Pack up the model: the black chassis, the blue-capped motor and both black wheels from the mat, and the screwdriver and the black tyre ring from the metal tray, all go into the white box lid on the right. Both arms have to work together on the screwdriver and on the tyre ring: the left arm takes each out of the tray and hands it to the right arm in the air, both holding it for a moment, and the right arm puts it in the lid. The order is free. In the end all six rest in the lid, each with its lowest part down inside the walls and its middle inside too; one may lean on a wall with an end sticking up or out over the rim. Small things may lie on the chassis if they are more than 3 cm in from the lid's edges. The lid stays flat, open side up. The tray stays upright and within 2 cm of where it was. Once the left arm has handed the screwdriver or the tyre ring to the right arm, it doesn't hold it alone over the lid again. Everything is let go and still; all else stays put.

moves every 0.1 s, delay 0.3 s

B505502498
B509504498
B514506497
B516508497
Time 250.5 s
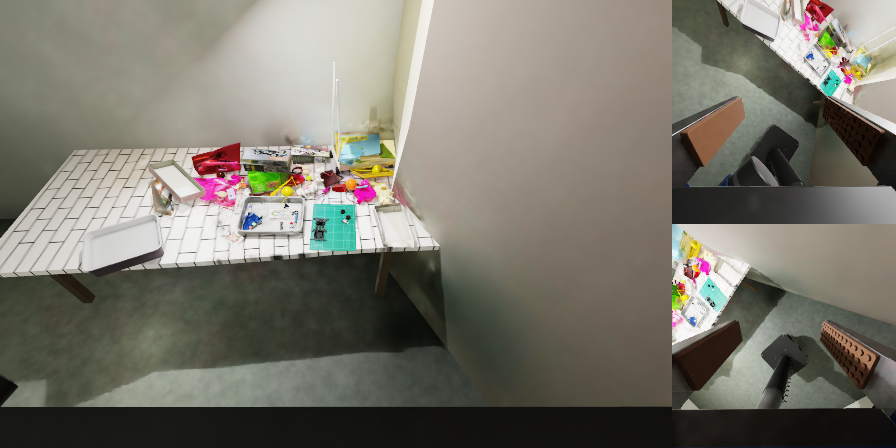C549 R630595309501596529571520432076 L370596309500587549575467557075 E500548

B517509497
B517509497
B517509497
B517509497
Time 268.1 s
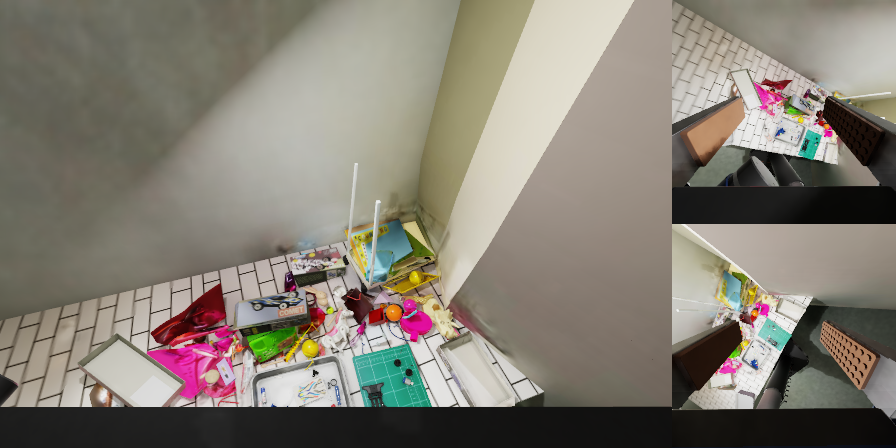C549 R630595309501596529571520432076 L370596309500587549575467557075 E500548

R496505501497501498500 L500500498499498500500
R491510502493502496500 L501501496498497499500
R488516502490503494500 L501501495498496499500
R486519503489503492500 L501501493497494499500
R484523503488503491500 L502501493496493499495
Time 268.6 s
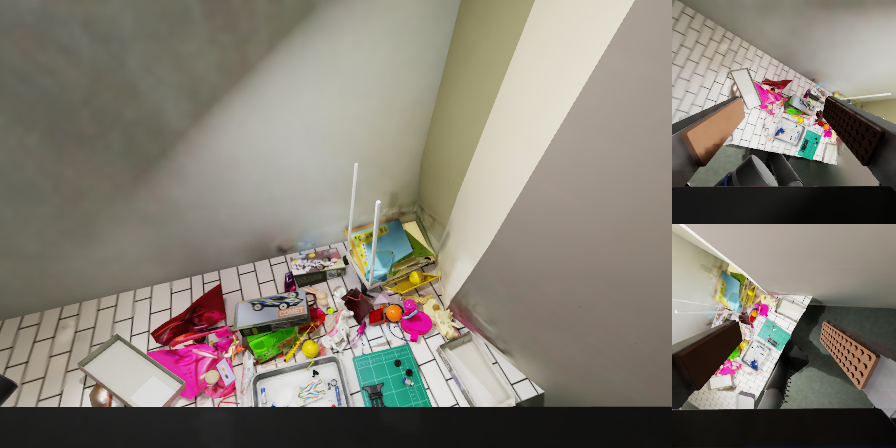C549 R628596309503596526570517431076 L370596308500587549574467559075 E500548

R482526505488504491500 L502502493496493499495
R480530505488504491500 L503503491494492499494
R478532505488505490500 L503505489493492499500
R477533505489506489500 L503506489493492499500
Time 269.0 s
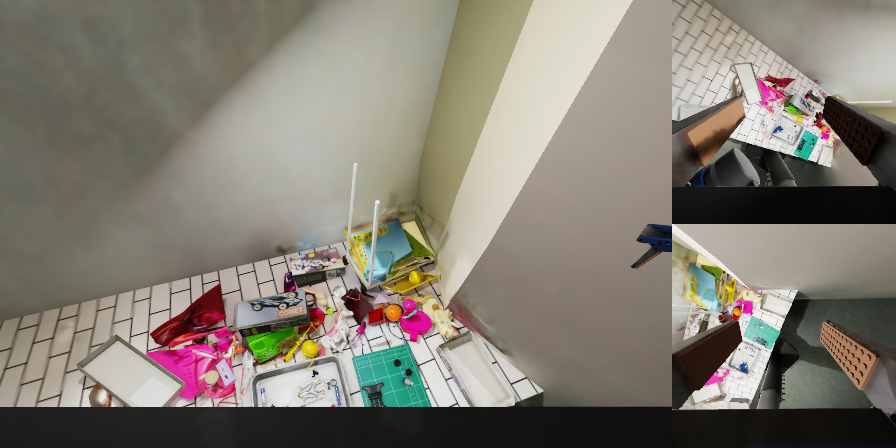C549 R623603311512598513566502425076 L371597306498589546568467565075 E500548

R475535505490505489500 L506504493494491498500
R474537505491506488495 L507506493494491499495
R474538504492507487495 L507507492494492499495
R473538503494507486495 L508508493494491499494
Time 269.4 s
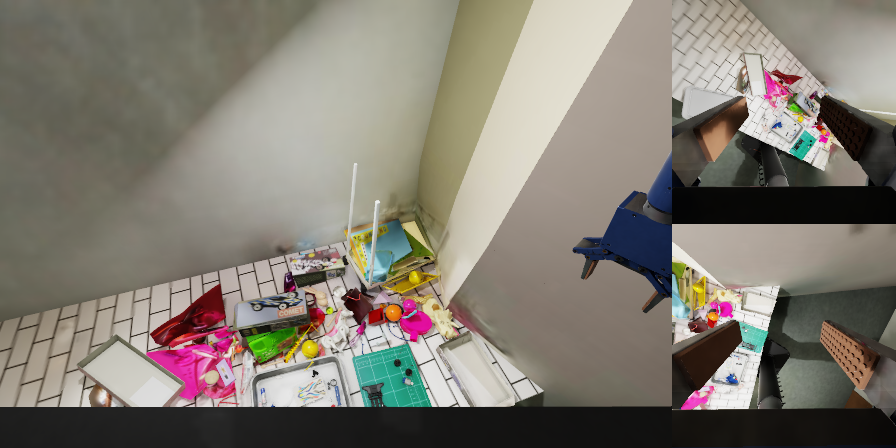C549 R613617315528596493555478419076 L373598303495592539556471577070 E500548

R473538503495507485500 L509509495494490499500
R472539502497507485500 L510512494493491499500
R472540501499508486500 L510513494494491499500
R472539500500508486500 L511513494494491499500
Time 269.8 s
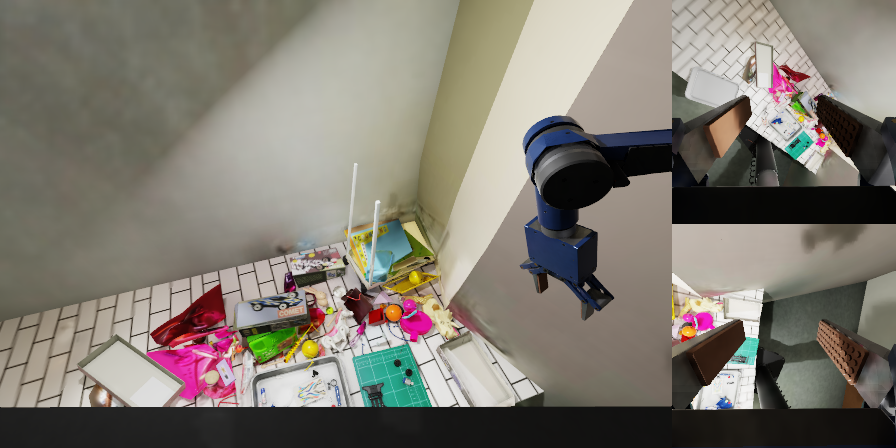C549 R603633318545587480538461416071 L376600301492595530543476587065 E500548

R473538499501508486500 L513514495495490499500
R473537497503508487500 L513516495495490499494
R474537496504508488500 L513516495496491499494
R476536494506509492500 L513517495496491499493
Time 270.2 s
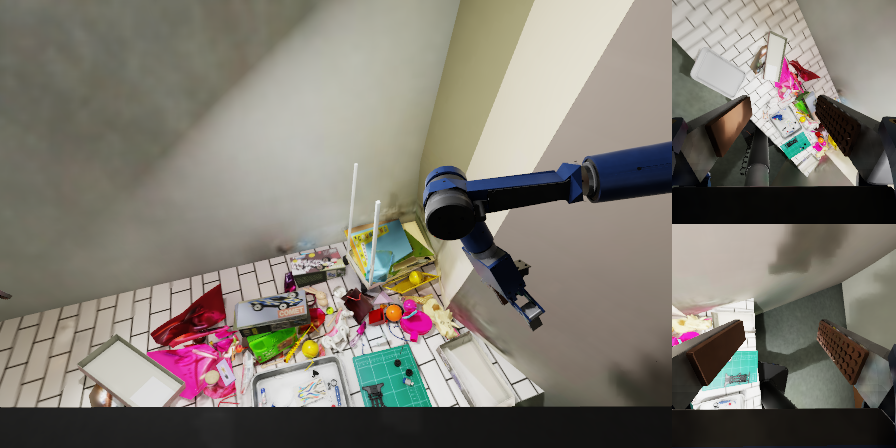C549 R592649319560575472517455413071 L381605299490597522528482594064 E500548

R478535494507509494500 L514518496496490499500
R483534496507510498500 L515523496497490498500
R486534495507512501500 L515527497497490497500
R489533498507512501495 L514531497497489497500
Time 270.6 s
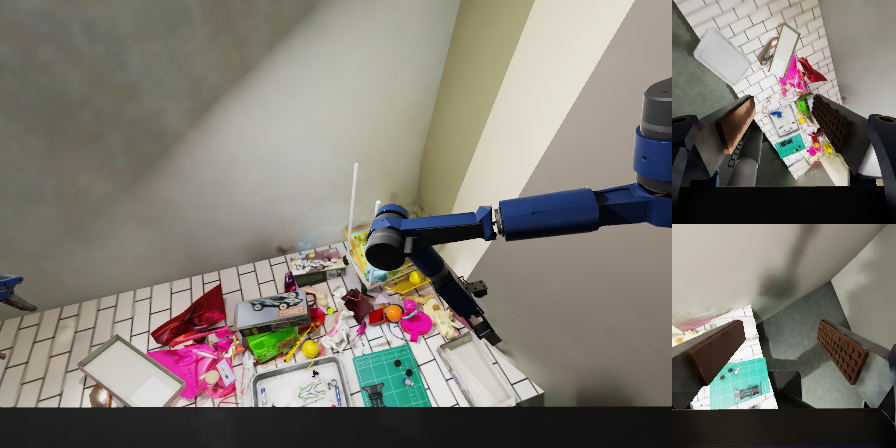C549 R582664319567568469498461408071 L387612298490598515512486598057 E500548

R489533498507511501495 L515534498497489498500
R493522499503506498500 L509522500499495499500
R493522499503506498500 L509523500499495499494
R488531500506510499500 L515532504499489497494
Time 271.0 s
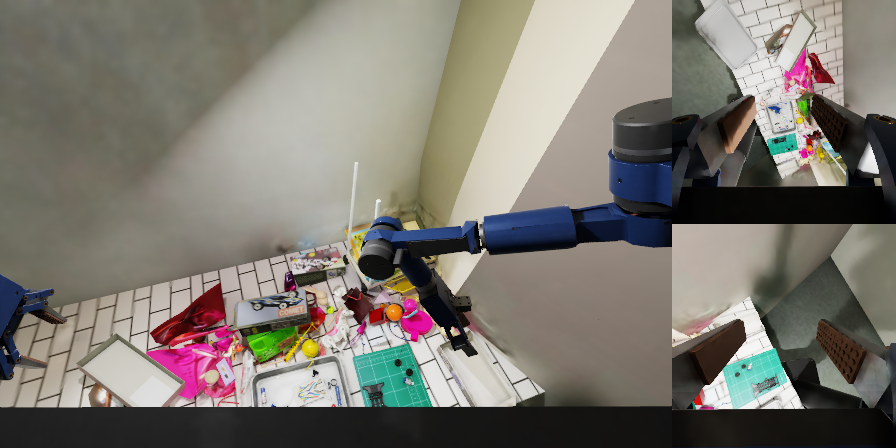C549 R576675318560573467484471406070 L393621297492599511497489599057 E500548

R488536499506511499500 L517537501497489497494
R488536499506511499500 L516537501498489498500
R488536498506511498500 L516538501498489498500
R490535497506510500500 L517539501498488498500
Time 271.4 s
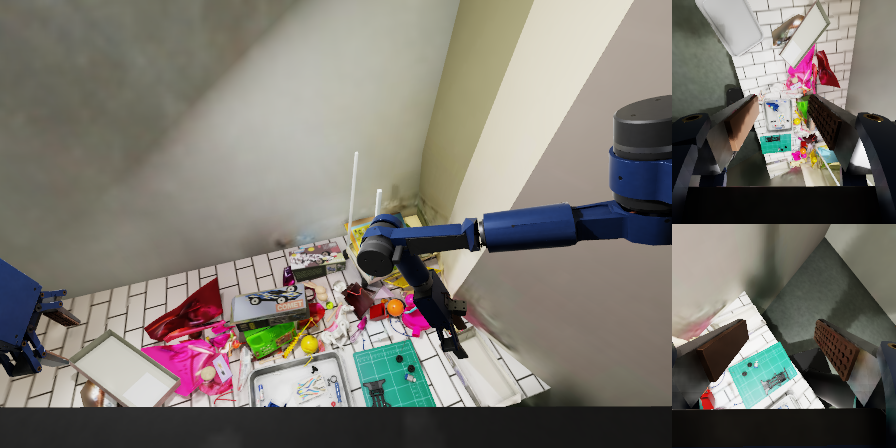C549 R572676317555576465470479407066 L400622298494600507480492598051 E500548

R493521499502505498500 L510523500499494499500
R493521499503505498500 L510523500499494499495
R489531499506508498500 L515533504499488499495
R488535497507509498500 L517539502498488499494
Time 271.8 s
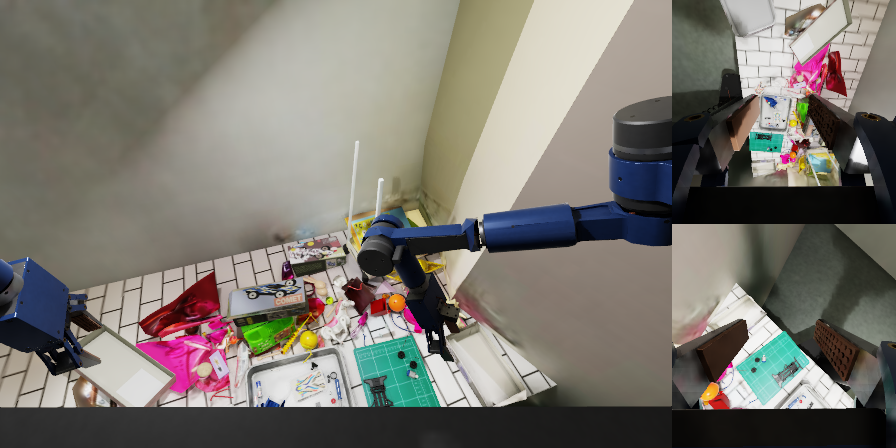C549 R568679316550579464456488411066 L406627298496600504464495593050 E500548

R489535496507509498500 L518539501498489499500
R489534495507508497500 L518539501498488499500
R489533495508508499500 L518539501499488499500
R493521498504504498500 L511524500499494499500
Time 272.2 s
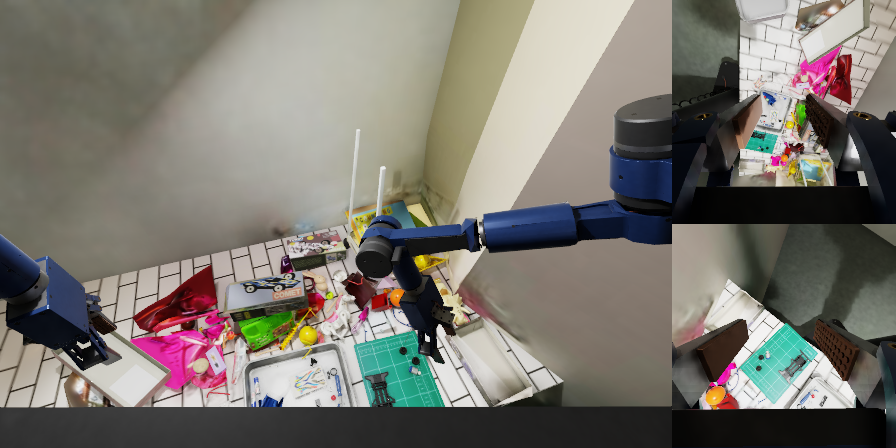C549 R563681315546582466444497417066 L412629300497600502448497586045 E500548

R493521497504503498495 L511524500499494499500
R489529496507506498495 L516534504500488500500
R489532494508507498500 L518540502499488500494
R489533494509506498500 L519540501499488499494
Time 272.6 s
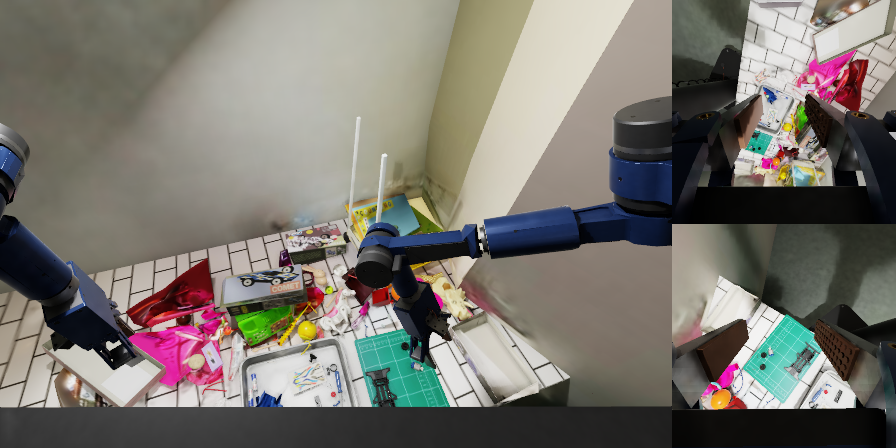C549 R560682314545584469437505423066 L418632300499600500436499577044 E500548

R488533494509506499500 L519540501499487500494
R489532493508506499500 L519540501499487500500
R491531493509507501500 L519540500499487500500
R494519496504504498500 L511524500499493500500
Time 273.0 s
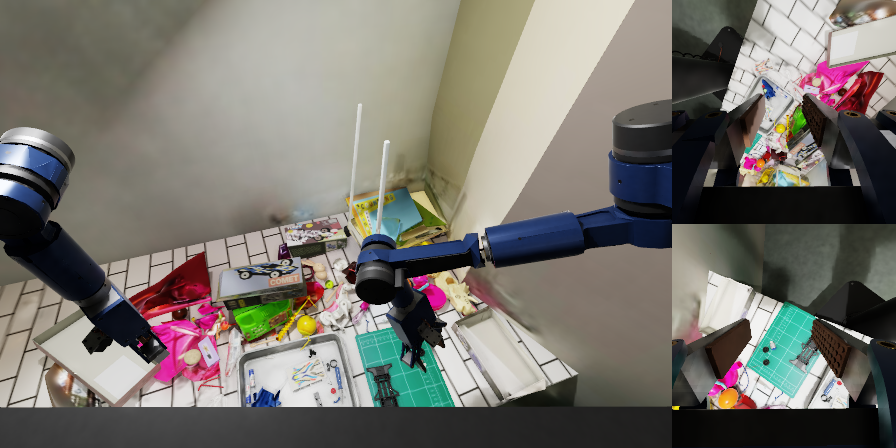C549 R555684312542588476429516432061 L426638301499600499422500562039 E500548

R493519495504503498500 L512524500499494500500
R490527496508506500500 L517534503500488500495
R490531493509506500500 L519540500500487500495
R490530493509506500500 L519540500500487500495
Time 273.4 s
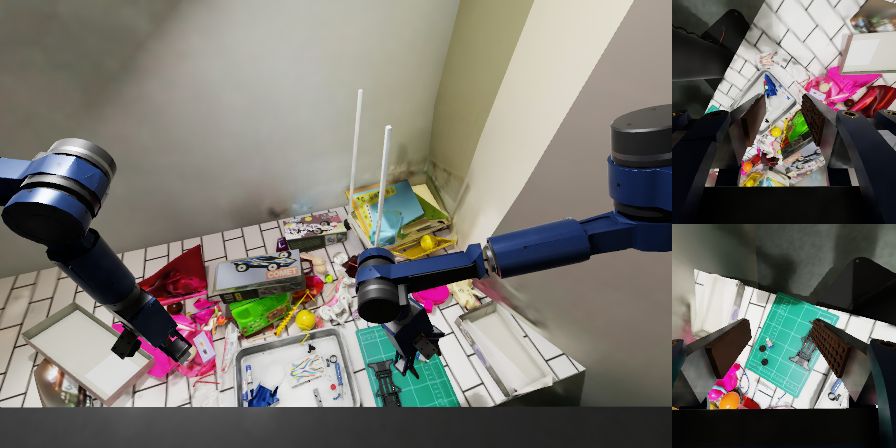C549 R552685309540590482423522440061 L432641302499600498413501549038 E500548

R490530492508507500500 L520540501499487500500
R491530493508507500500 L520540501500487500500
R492529493508507503500 L519540500500487500500
R494518495504504499500 L511524499500493500500
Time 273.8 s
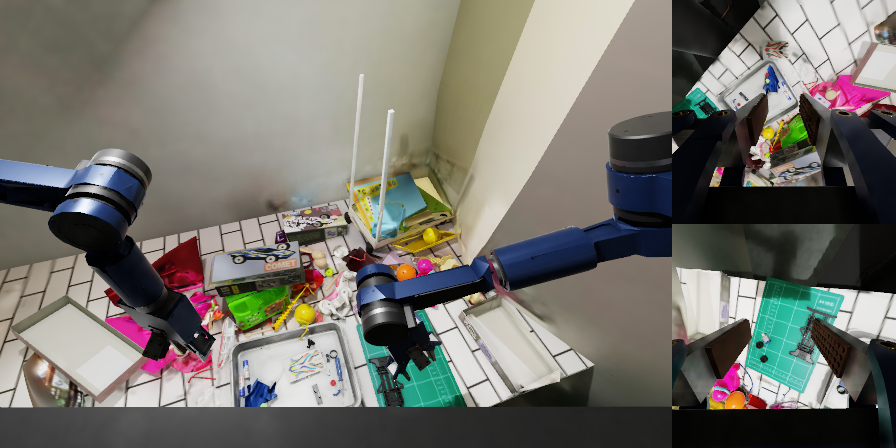C549 R548686307537593490417528452061 L440646303500600498405500530033 E500548

R495518495504504499495 L511523500500493500495
R492524496507506501495 L516533502501488500495
R492527493507506502500 L518538500500487501495
R492526493507506501500 L518537499500488500500
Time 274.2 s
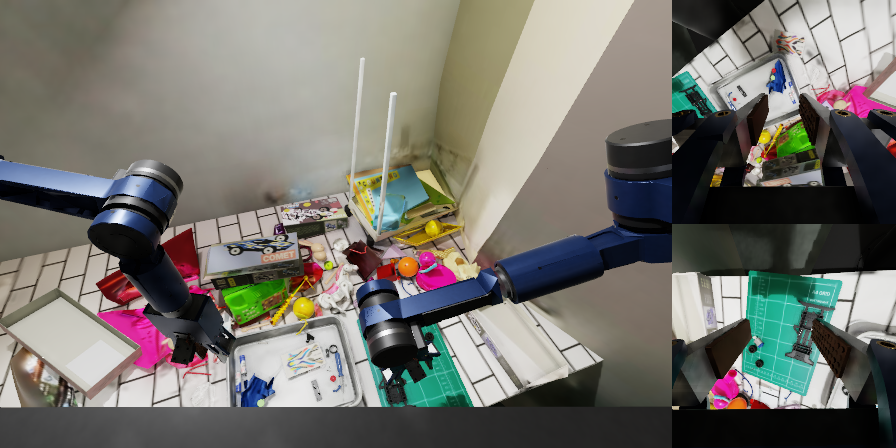C549 R545685305534594496412530463061 L447649303500600498401500514032 E500548

R493525493506506501500 L516534500501489500500
R493523494506506501500 L515532500501490500500
R495519496505505500500 L513527500501492500495
R496516496504503500500 L510523500501493500495
